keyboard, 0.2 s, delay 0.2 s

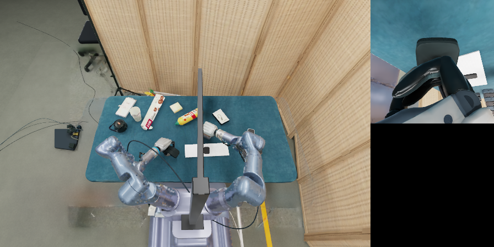R 150 1204 659, -1 100 -2, -88 0 47, 57, tips -25 92 116, -40 139 132, -35 80 77, -48 80 63, -63 77 56. L -105 1186 517, 52 81 -28, 46 0 89, 46, tips 13 97 110, 33 138 133, 34 76 83, 44 79 65, 61 78 58. Camera 1266, -1 85 53, 100 1 0

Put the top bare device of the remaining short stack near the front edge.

R> a14 r1 s26 x18 L> x17
